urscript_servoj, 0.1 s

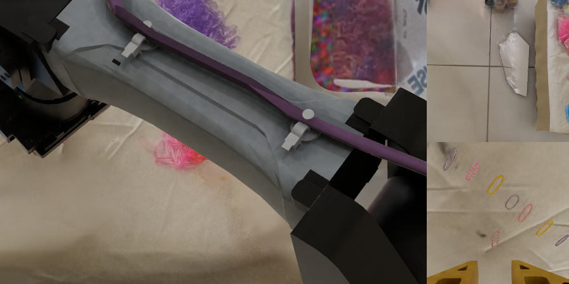R joints 52 129 107 -68 0 11, 268 33 46, 0 1 -100, 66 -75 0, 17. L joints 12 76 98 -84 5 12, 270 352 306, 48 1 -88, -1 -100 -2, 93. Camera 54 2 790, 25 -13 -96, -1 -99 13
servoj([0.9039, 2.2448, 1.8649, -1.1845, -0.0057, 0.1842]) # right
rq_move(208) # right
servoj([0.2114, 1.3253, 1.7121, -1.4657, 0.0934, 0.2031]) # left
rq_move(0) # left

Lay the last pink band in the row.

servoj([0.9107, 2.2670, 1.8437, -1.1527, -0.0027, 0.4163]) # right
rq_move(210) # right
